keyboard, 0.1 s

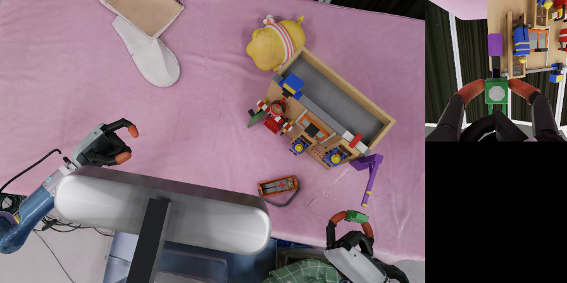R 296 835 -6, 32 22 92, -94 -3 33, 29, tips 28 103 115, 23 127 139, 4 69 73, -14 77 67, -32 79 67. L -170 800 143, 90 -42 -9, 23 30 93, 37, tips -17 92 121, -3 124 150, 7 71 81, 25 77 72, 45 80 77. Camera 1111, 0 98 18, 100 0 0

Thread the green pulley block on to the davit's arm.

R> d1 w2 x29 L> z4
